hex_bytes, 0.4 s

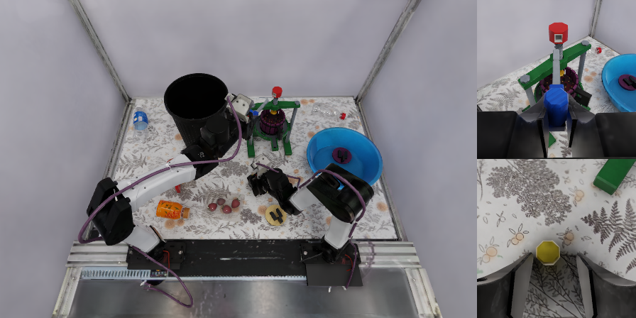R 59 942 466, -55 46 70, 78 -2 63, 53. L 43 630 537, 59 1 81, 81 1 -59, 16. Camera 961, -1 86 51, 100 1 0

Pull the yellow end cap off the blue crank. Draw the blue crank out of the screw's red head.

96E80367A7FB7D77F8604800800800800800800FFF
